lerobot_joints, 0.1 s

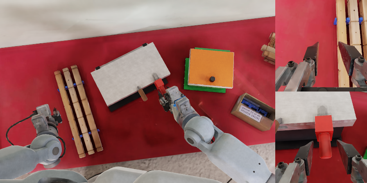R joints -51 53 -31 107 46 -31 25, 398 6 165, 55 42 -72, 60 -80 -1, 39. L joints 107 -13 -7 -116 -92 -20 -44, 247 444 150, 50 28 -82, 48 -88 0, 31. Camera 122 68 1431, 20 3 -98, 16 -99 0
{"right_j1.pos": -50.6, "right_j2.pos": 52.9, "right_j3.pos": -31.4, "right_j4.pos": 106.6, "right_j5.pos": 45.5, "right_j6.pos": -31.2, "right_j7.pos": 25.0, "right_grip.pos": 38, "left_j1.pos": 106.5, "left_j2.pos": -13.1, "left_j3.pos": -6.9, "left_j4.pos": -116.4, "left_j5.pos": -91.7, "left_j6.pos": -19.8, "left_j7.pos": -44.2, "left_grip.pos": 31}

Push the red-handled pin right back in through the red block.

{"right_j1.pos": -50.9, "right_j2.pos": 52.1, "right_j3.pos": -31.3, "right_j4.pos": 108.0, "right_j5.pos": 45.8, "right_j6.pos": -31.6, "right_j7.pos": 25.5, "right_grip.pos": 40, "left_j1.pos": 106.5, "left_j2.pos": -13.1, "left_j3.pos": -6.9, "left_j4.pos": -116.4, "left_j5.pos": -91.7, "left_j6.pos": -19.8, "left_j7.pos": -44.2, "left_grip.pos": 31}
